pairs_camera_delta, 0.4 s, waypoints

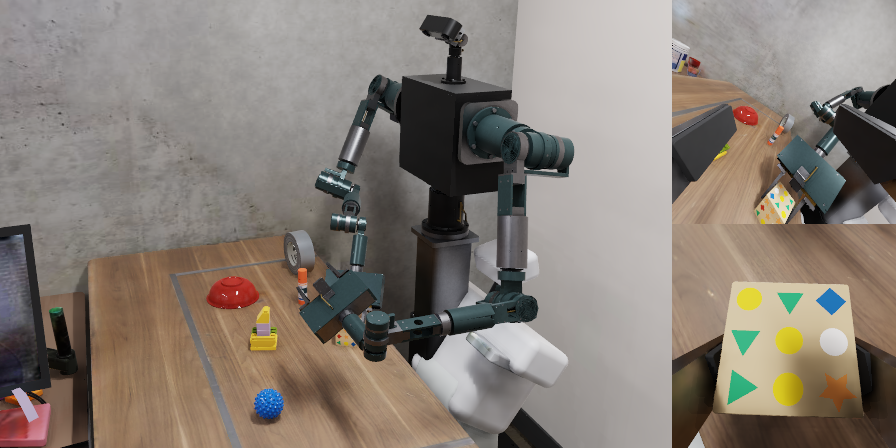R 33 277 1816, -13 97 -22, -97 -8 22, 56. L -45 130 1621, -43 -44 79, 77 -63 7, 80. Camera 914, 0 -94 -34

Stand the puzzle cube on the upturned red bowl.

R: position x=-7 y=-20 z=+1 rotation rx=+0.2 ry=+0.6 rz=+0.1 grip=-40 | L: position x=+0 y=+0 z=+0 grip=-1
